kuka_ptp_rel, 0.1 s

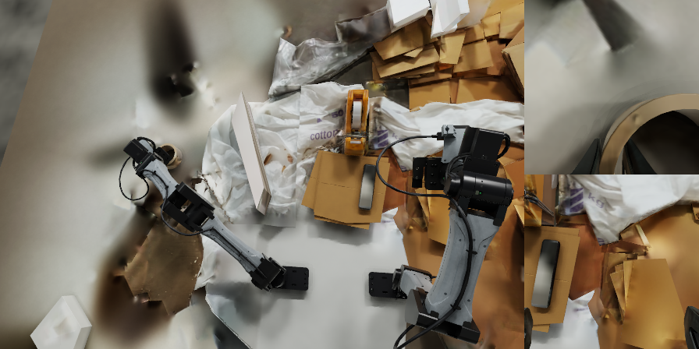R joints -13 76 99 -85 -6 -12, 267 -233 332, 47 1 -89, 0 -100 0, 98. L joints 52 152 131 -36 3 4, 400 685 34, 38 40 -83, 73 -68 0, 15. Camera 7 -14 1122, 29 24 -93, 7 -97 -23

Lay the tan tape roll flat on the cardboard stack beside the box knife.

L: PTP_REL {A1 -0.22, A2 -1.82, A3 0.32, A4 -3.21, A5 -0.11, A6 -0.20}
L: GRIP(0.0)
